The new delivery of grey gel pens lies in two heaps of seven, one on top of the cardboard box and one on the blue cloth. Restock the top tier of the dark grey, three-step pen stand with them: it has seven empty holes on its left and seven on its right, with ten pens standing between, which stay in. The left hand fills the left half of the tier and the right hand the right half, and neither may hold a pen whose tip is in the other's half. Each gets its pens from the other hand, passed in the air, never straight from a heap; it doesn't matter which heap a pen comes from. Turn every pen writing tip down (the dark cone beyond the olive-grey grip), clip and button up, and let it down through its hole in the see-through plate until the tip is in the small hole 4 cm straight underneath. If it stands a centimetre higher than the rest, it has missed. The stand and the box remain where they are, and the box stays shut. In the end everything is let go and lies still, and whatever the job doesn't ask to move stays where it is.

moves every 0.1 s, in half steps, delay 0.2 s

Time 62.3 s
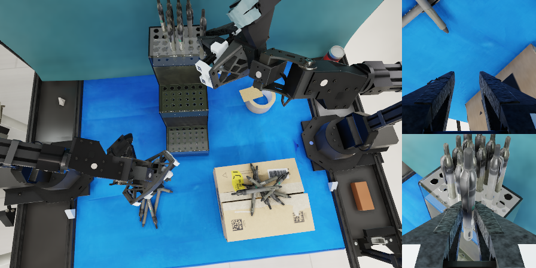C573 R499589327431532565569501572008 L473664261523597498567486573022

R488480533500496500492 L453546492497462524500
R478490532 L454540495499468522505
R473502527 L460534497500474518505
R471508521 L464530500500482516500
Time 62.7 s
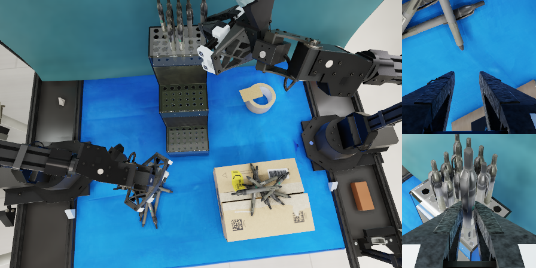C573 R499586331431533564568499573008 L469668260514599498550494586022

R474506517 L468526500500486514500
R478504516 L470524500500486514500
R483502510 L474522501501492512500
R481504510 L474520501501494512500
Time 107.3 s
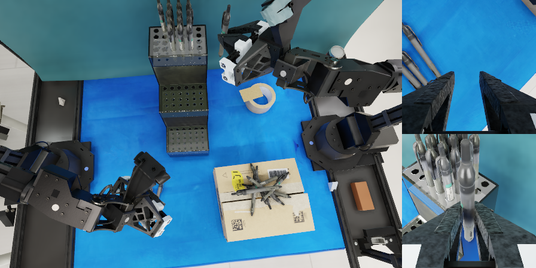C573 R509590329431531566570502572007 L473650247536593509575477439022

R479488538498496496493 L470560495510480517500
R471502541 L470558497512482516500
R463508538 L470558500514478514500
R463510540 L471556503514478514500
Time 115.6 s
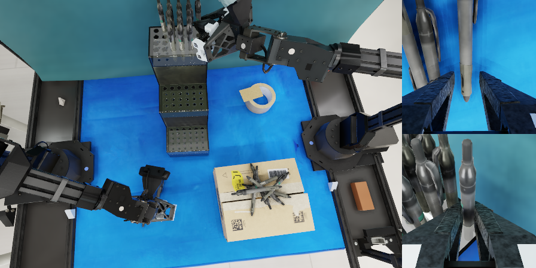C573 R496604349430533563567502574007 L461693243501600500599499483022

hold
R500502498500500500514 L500502500
R500502500500500500511 L500506500
R500500498500500500507 L500506498
L498508500
L500504500500498500478
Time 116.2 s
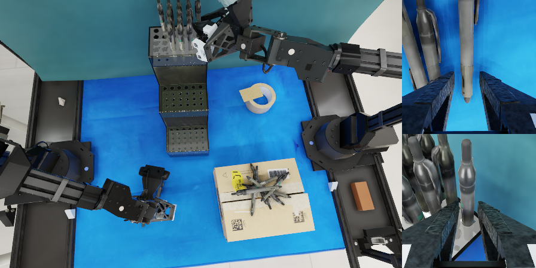C573 R496604349430533563567502574017 L461693243501600500599499483022

L498502500500498500478
L500502500500498500489
L498502498500500500492
L498502500500500500492
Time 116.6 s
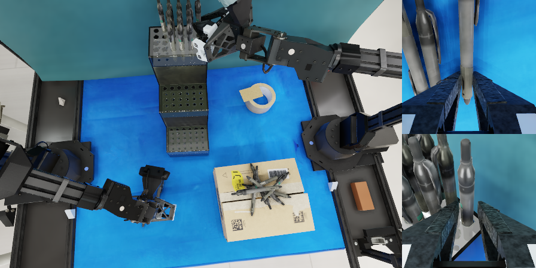C573 R496604350430533563567502574017 L461694243501600500599499483009

L498502498500500500492
R509496491 L498490498
R518496484 L500478500
R531492459 L502454500
R539490440 L508432499498502496492
R533492423 L524428503495510487492
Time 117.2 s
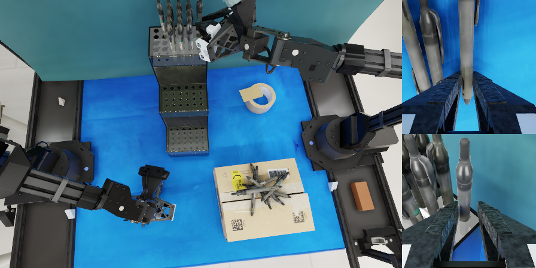C573 R498604349430533564568502573017 L461693243500600500599500483009

R524498416 L536432506494518481492
R514504429 L535444508494516481492
R507510438 L543440513495520477492
R503510444500500500500 L548434518495528473492
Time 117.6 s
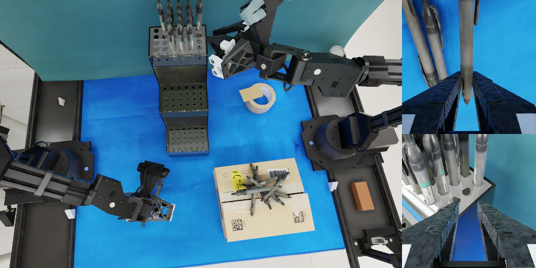C573 R505602336430533563568503574017 L462683244504600499597496476009

R498514445500502502500 L556426523496530467492
R494512447 L555424527498530466492
R494514449502500502500 L553420526502530464492
R492516451504500502500 L551418530504530464492
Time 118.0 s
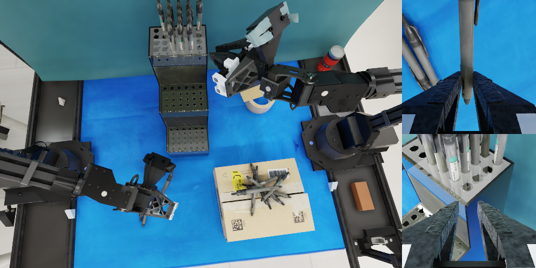C573 R506603328430533563568505573017 L467676248514599496591485462009

R490520450504500502500 L547416530506530464492
R492518449504500502500 L544416533508530463492
R492516449504500502500 L542414533510530463492
R494514449505500505500 L538412535512528463492
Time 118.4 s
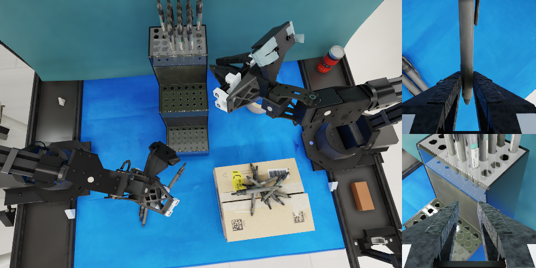C573 R506603319429529564569509572017 L474664254532594493576470442009

R494514447505500505505 L534410536514526465492
R494512447505498505505 L532410536516526464492
R496510447505498507500 L530408538520524464492
R498510449505498507500 L526406539520524464492
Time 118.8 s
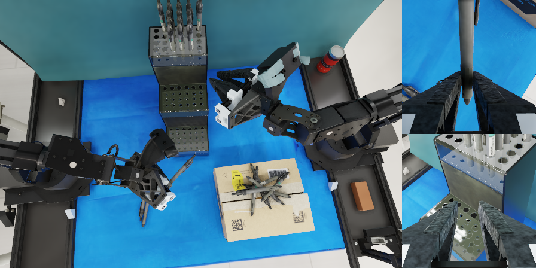C573 R506603311428525565569513572020 L478652260548588493558463427009

R500506450507498509500 L521406541524522465492
R500504450507498509500 L519404543524520465492
R500504448507498509500 L515402540526520465492
R502504448505498509500 L511404540528518467492
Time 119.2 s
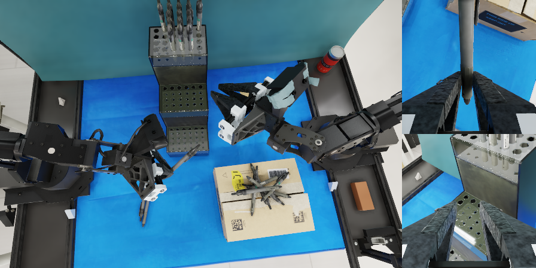C573 R507602303426519564567518572021 L481639267562579496539465415009

R502506446505496511500 L507404539530518467492
R504502446505496511500 L505404541532516468492
R506504448507496511505 L501402540534514468492
R506502448507496513505 L499402540534514468492
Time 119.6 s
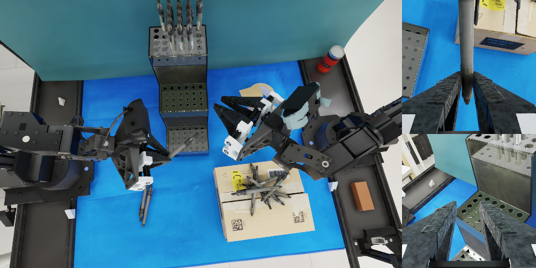C573 R508601296424513564565524572021 L481627274573568501523477405009

R506500448505494513500 L506410535532512471492
R508500451505496513500 L512416532529508475492
R508500451505494511500 L540434523518504482492
R510502451505494511500 L565446516510504487492
